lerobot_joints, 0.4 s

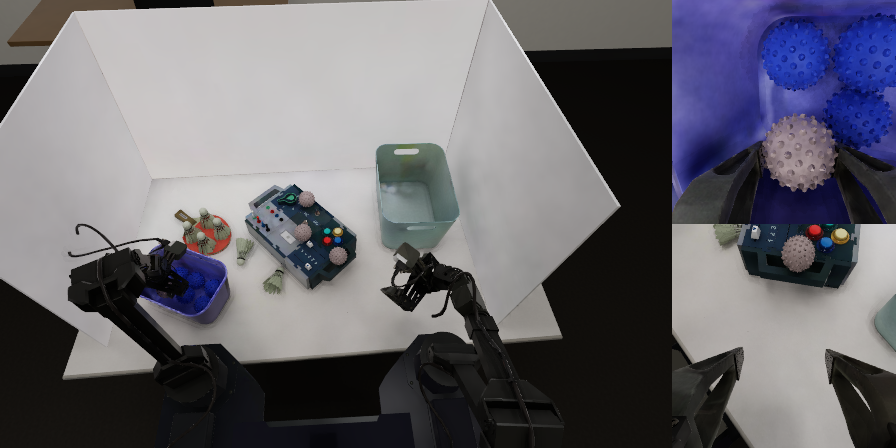R joints -6 -44 69 45 49 -84, 198 -192 200, 39 51 -77, 79 -61 0, 70. L joints 26 8 48 22 24 28, 261 453 73, 9 22 -97, -40 -88 -24, 49. Camera -186 -22 1054, 55 -3 -83, -6 -100 0
{"right_j1.pos": -6.3, "right_j2.pos": -43.9, "right_j3.pos": 68.9, "right_j4.pos": 44.6, "right_j5.pos": 49.3, "right_j6.pos": -84.0, "right_grip.pos": 99, "left_j1.pos": 26.1, "left_j2.pos": 7.9, "left_j3.pos": 48.2, "left_j4.pos": 21.7, "left_j5.pos": 24.5, "left_j6.pos": 28.4, "left_grip.pos": 69}

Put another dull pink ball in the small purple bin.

{"right_j1.pos": -6.3, "right_j2.pos": -43.9, "right_j3.pos": 68.9, "right_j4.pos": 44.6, "right_j5.pos": 49.3, "right_j6.pos": -84.0, "right_grip.pos": 99, "left_j1.pos": 25.8, "left_j2.pos": 7.2, "left_j3.pos": 48.5, "left_j4.pos": 21.6, "left_j5.pos": 25.1, "left_j6.pos": 27.8, "left_grip.pos": 89}
